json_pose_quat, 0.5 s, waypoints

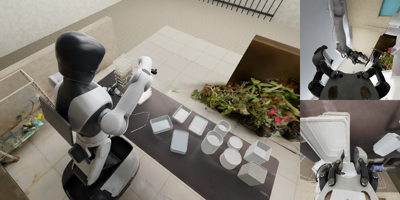R 503 -43 238, 0 0 -100, -9 -100 0, 30. L 302 45 290, 14 -80 58, 10 -57 -82, 120. Camera -189 -639 1263, 46 37 -80, 62 -78 0
{"right": {"position": [0.503, -0.043, 0.238], "rotation": [0.000, 0.999, -0.046, 0.002], "gripper": 0.030}, "left": {"position": [0.302, 0.045, 0.290], "rotation": [0.077, -0.040, 0.457, -0.885], "gripper": 0.120}}

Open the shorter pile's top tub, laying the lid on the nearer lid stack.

{"right": {"position": [0.502, -0.043, 0.227], "rotation": [0.000, 0.999, -0.042, 0.001]}, "left": {"rotation": [0.077, -0.040, 0.458, -0.885]}}
